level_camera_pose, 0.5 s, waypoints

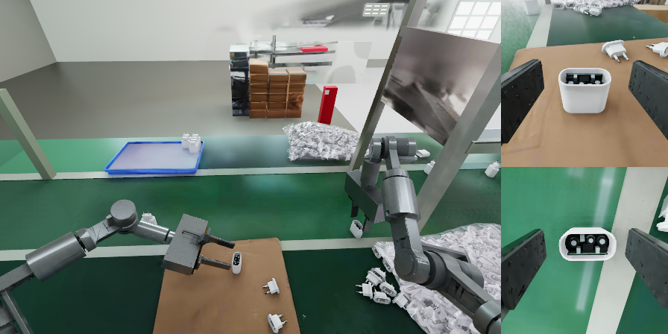R 393 654 581, 15 99 3, 24 0 -97, 62. L -67 644 436, 94 34 -9, -10 0 -99, 65. Base. Camera 710, 0 58 81, 100 0 0
R598663395515599503524500403062 L483661359594534491490500401065 B500500500

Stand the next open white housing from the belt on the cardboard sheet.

R598668395515599503523500403062 L483661359593534490490500401065
